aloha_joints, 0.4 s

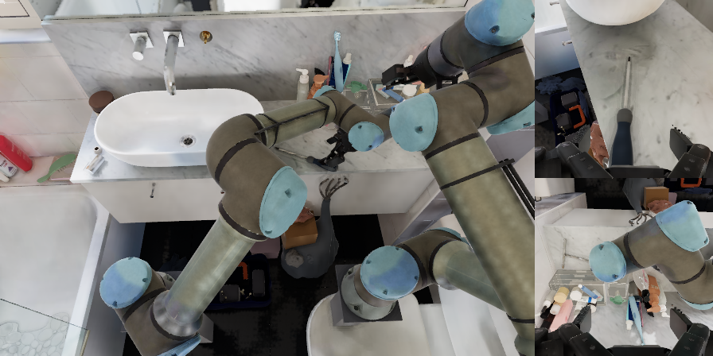R joints -70 -52 -112 -77 80 17, 374 -362 419, 51 2 -86, -2 100 1, 88. L joints -140 -137 -64 -87 121 58, 451 -231 52, 24 54 -81, 92 -40 1, 88. Camera -199 -24 959, 52 -1 -85, -4 -100 -1
[-2.449, -2.398, -1.125, -1.511, 2.120, 1.014, 1.00, -1.230, -0.914, -1.955, -1.336, 1.403, 0.295, 1.00]

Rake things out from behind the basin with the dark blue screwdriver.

[-2.502, -2.447, -1.095, -1.520, 2.151, 1.013, 1.00, -1.230, -0.914, -1.955, -1.336, 1.403, 0.295, 1.00]
